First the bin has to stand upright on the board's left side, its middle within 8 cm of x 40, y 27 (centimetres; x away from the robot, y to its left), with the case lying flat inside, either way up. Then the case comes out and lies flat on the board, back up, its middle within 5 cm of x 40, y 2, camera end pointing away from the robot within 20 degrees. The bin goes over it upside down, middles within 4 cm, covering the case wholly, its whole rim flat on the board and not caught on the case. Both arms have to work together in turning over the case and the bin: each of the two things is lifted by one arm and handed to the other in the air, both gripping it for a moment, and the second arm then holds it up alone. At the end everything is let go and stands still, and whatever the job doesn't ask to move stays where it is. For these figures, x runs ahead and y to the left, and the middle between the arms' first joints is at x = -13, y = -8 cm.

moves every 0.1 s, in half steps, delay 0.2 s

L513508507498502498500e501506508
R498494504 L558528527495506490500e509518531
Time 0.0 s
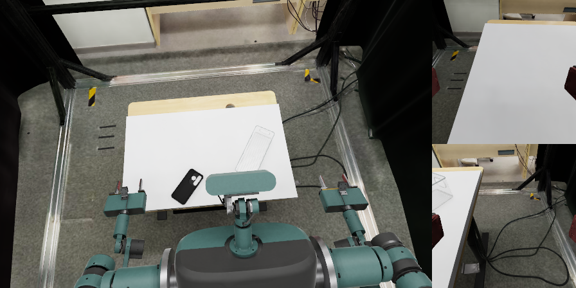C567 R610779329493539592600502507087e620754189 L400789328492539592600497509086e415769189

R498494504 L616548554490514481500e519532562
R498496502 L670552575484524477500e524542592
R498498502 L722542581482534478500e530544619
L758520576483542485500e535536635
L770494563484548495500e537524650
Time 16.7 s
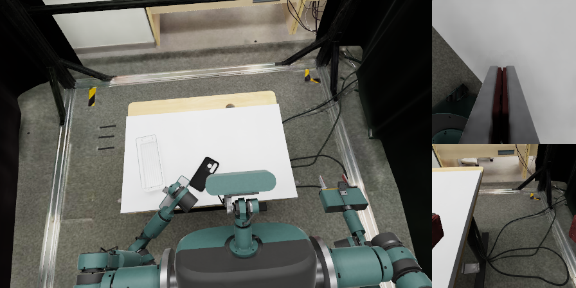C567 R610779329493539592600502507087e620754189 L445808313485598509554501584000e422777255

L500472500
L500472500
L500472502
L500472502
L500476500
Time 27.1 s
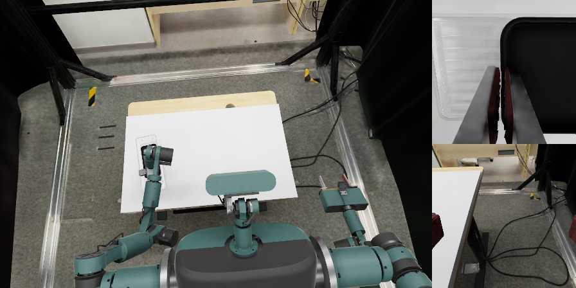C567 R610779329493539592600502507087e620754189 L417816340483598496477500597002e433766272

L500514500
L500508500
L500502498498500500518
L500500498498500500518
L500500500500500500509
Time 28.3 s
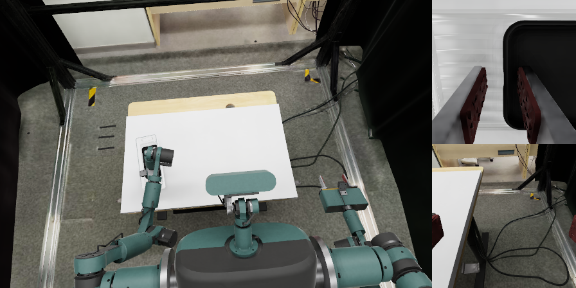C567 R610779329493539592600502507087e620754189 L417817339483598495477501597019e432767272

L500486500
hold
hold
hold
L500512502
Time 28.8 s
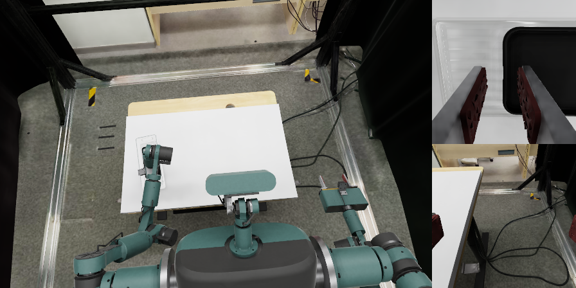C567 R610779329493539592600502507087e620754189 L417813339483598495477501597019e433766273

L500524502
L500528502
L500528502
L500516500
hold
hold
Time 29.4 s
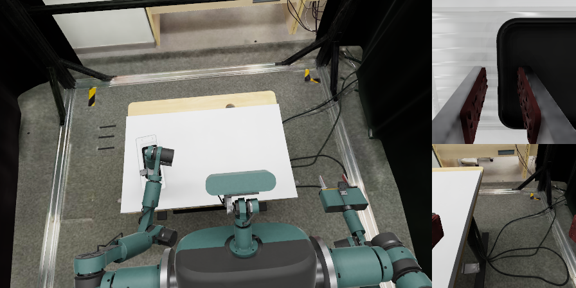C567 R610779329493539592600502507087e620754189 L417819340483598496478501598019e432766272

L500500500500500500480
L500500500500500500480
L500500500500500500494
hold
hold
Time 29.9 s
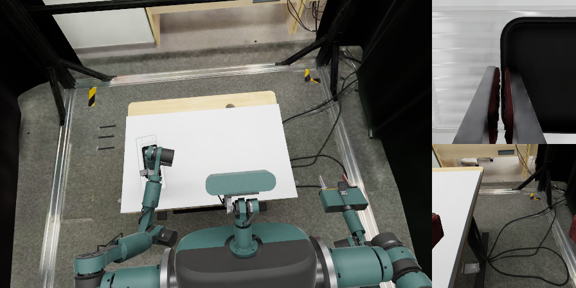C567 R610779329493539592600502507087e620754189 L417819340483598496478501598002e432766272

hold
L500488500
L500476500
L500474500
L500472500
L500472500
L500472502
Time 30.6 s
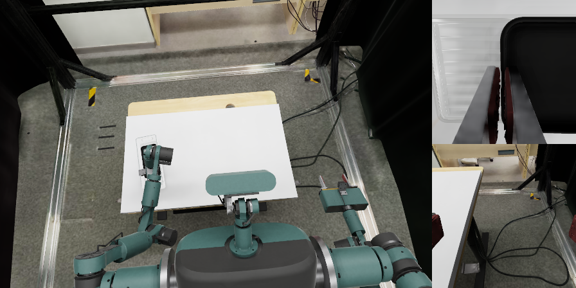C567 R610779329493539592600502507087e620754189 L417814339483598495477501597002e432766273

L500472502
L500480500
L500480500
L500474500
L502472502
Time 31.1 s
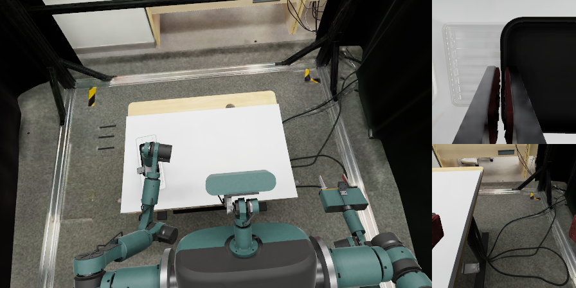C567 R610779329493539592600502507087e620754189 L417808339483598495477501597002e433765275

L500472502
L500472500e491496511
L500472500e491496511
L500472502
L500480502
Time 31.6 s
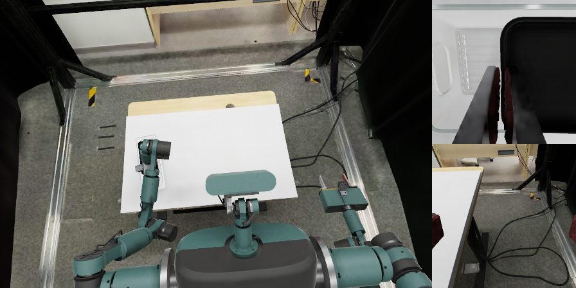C567 R610779329493539592600502507087e620754189 L417801339483598495478501597002e433763278

L500492500
hold
hold
hold
L510496503503498492498e502500500
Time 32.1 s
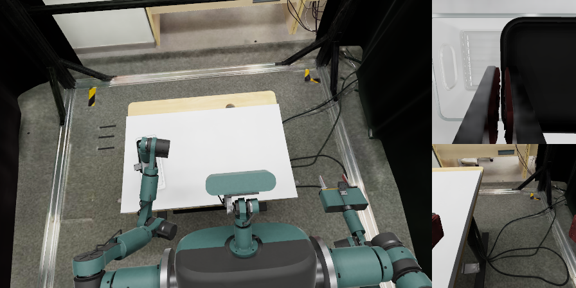C567 R610779329493539592600502507087e620754189 L417797340483598495477501597002e432762279

L534490503506496474498e504498500
L560480505512494457498e506498499
L571464510517494445498e506498497
L569450510519496445498e508498499
L558446507518496455498e508498499
L536462505512498473498e504498498
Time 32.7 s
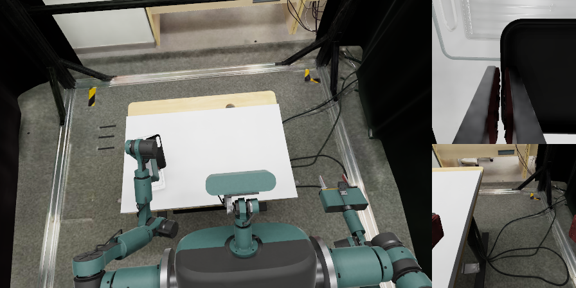C567 R610779329493539592600502507087e620754189 L432790342522597508473499596002e434762279

L512486501505500488498e502500500
hold
hold
hold
hold
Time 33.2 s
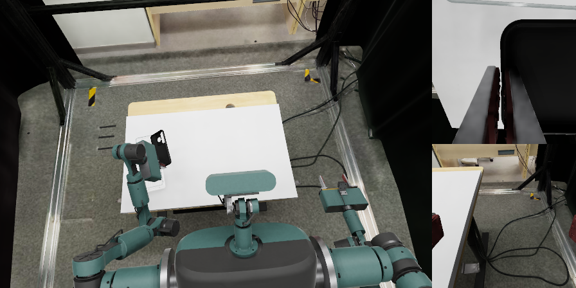C567 R610779329493539592600502507087e620754189 L436785342534593513472497596002e435762278

L508502501500502496498e504500500
L530504501501504484498e513500493
L558506501505506468498e523500486
L580502501508506453498e534500479
L592492502511504443498e542498475
L594478504515500437498e547496472
L590464508518494435498e549494470
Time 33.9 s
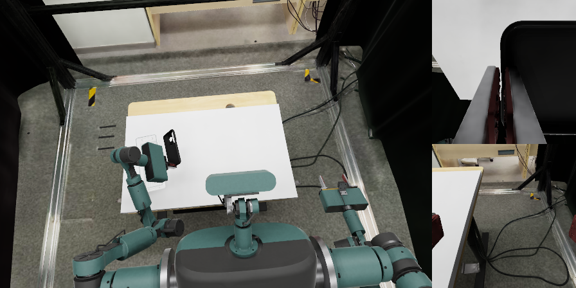C567 R610779329493539592600502507087e620754189 L453785343564575516476499597002e442761274

L573456510517490437498e549492470
L553452513517486443498e544490474
L535454511514482453498e538490475
L519464510511484465498e530490480
L508480505506490478498e517494489
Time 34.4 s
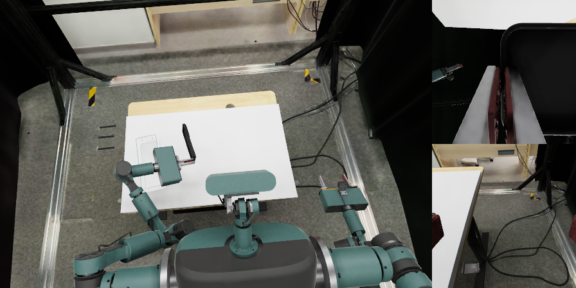C567 R610779329493539592600502507087e620754189 L470775345590531531467499595002e452760268

L502494502503496492498e506498497
hold
hold
hold
hold
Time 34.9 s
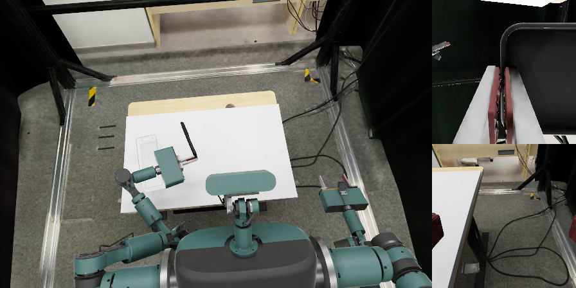C567 R610779329493539592600502507087e620754189 L472771346591517538462499592002e456758265

R498500502e498502500
R492502503500500504500e496504504
R485504509501502510500e495508508
R477508514503502514500e491512511
R468510517503502516500e489516515
R460512523502504520500e484520521
R452512526504502524500e482522525
R443510529504500526500e482524527
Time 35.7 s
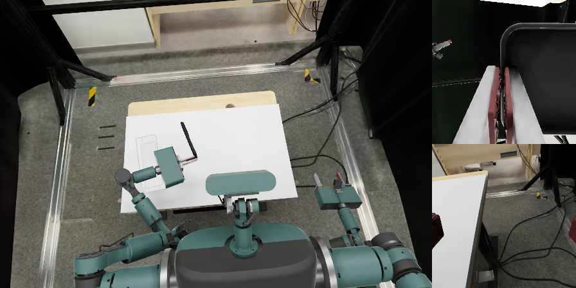C567 R603782333490537593599516504087e617758193 L472771346591517538462499592002e456758265

R437510531504500528500e479526532
R427508534503500532500e475526534
R419508535501498534500e475528538
R411502537501496536500e472528542
R405500534501496536500e472526544
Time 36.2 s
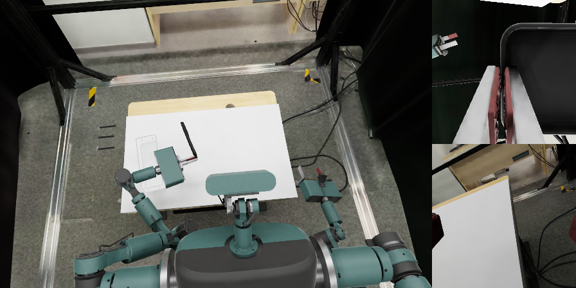C567 R587784341481530593591542505087e612764200 L472771346591517538462499592002e456758265

R399496534501494538500e472524546
R391494531501490538500e470522548
R387492529499488538500e470520550
R386486524499488538500e470518552
R382482520497486536500e470516552
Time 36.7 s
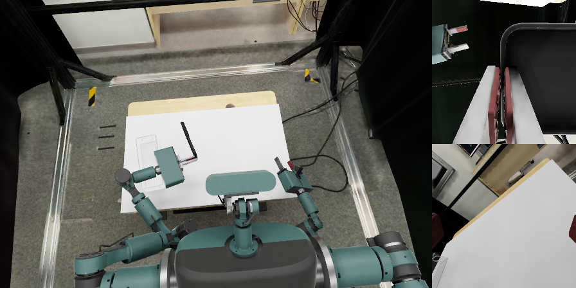C567 R559784350466520592569572509087e605770212 L472771346591517538462499592002e456758265

R380482516495482532500e468514551
R381478512493482534500e468512551
R383478506493482534500e470508550
R386478500493480530500e472506550
R392478495492480525500e476504548
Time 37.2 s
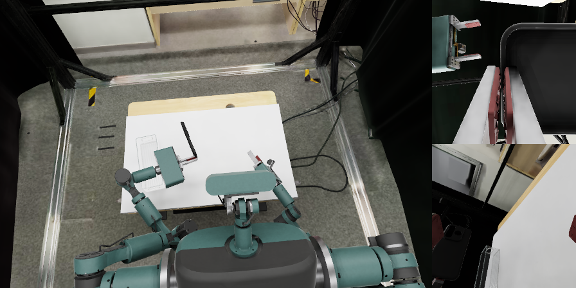C567 R524779354446509584534593512087e596774227 L472771346591517538462499592002e456758265

R396480493490480523500e476502546
R403482490490480519500e476500544
R413484487491480517500e479498540
R421486485491482515500e477498534
R431488484491484513500e476496528
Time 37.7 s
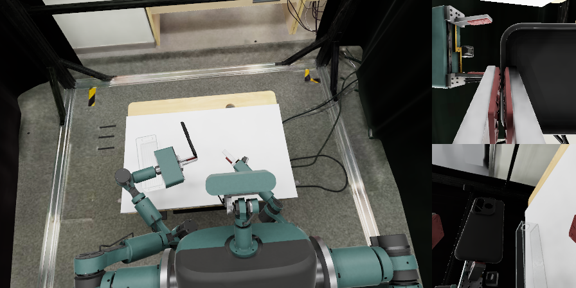C567 R499775352432503573513599508087e590775238 L472771346591517538462499592002e456758265

R439490485493486509500e480496524
R451492488493488507500e484496521
R461494489494490505500e489496517
R473496492498494502500e493498511
R486496495e496498506
